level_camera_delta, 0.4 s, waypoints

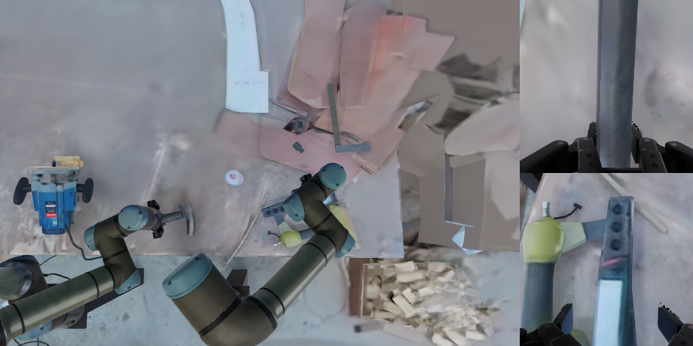R 169 1294 86, -12 98 -15, -30 11 95, 87. L -377 1355 16, 0 100 0, -22 0 98, 36. Camera 1397, 0 99 14, 100 0 0

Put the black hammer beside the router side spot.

R500500500500500500501 L512500505500486500464
